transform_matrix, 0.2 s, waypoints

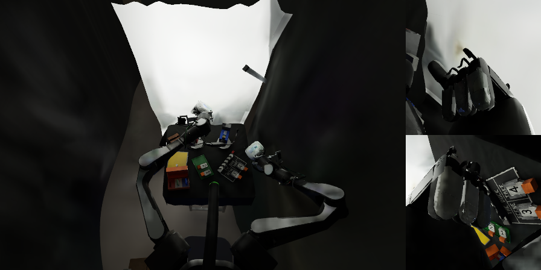R 424 -270 91, 0 1 -100, -92 -40 0, 97, tips 26 133 65, 32 7 74, 21 72 4, 37 72 -9, 51 70 -22. L 602 64 206, 1 -2 -100, 97 -23 1, 25, tips 27 -98 81, 26 -47 83, 14 -73 20, 29 -74 7, 44 -78 -6. Camera -118 18 1182, 54 2 -84, 1 -100 -1
right matrix: 0.401 -0.916 -0.001 0.424 -0.916 -0.401 0.008 -0.270 -0.008 -0.003 -1.000 0.091; gripper: 0.097; thumb: 0.026 0.133 0.065; index: 0.032 0.007 0.074; middle: 0.021 0.072 0.004; ring: 0.037 0.072 -0.009; little: 0.051 0.070 -0.022
left matrix: 0.226 0.974 0.005 0.602 0.974 -0.226 -0.017 0.064 -0.015 0.009 -1.000 0.206; gripper: 0.025; thumb: 0.027 -0.098 0.081; index: 0.026 -0.047 0.083; middle: 0.014 -0.073 0.020; ring: 0.029 -0.074 0.007; little: 0.044 -0.078 -0.006

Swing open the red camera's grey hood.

right matrix: 0.402 -0.916 0.000 0.424 -0.916 -0.402 0.007 -0.270 -0.007 -0.003 -1.000 0.091; middle: 0.020 0.072 0.004
left matrix: 0.230 0.973 0.002 0.605 0.973 -0.230 0.001 0.059 0.002 0.002 -1.000 0.193; gripper: 0.031
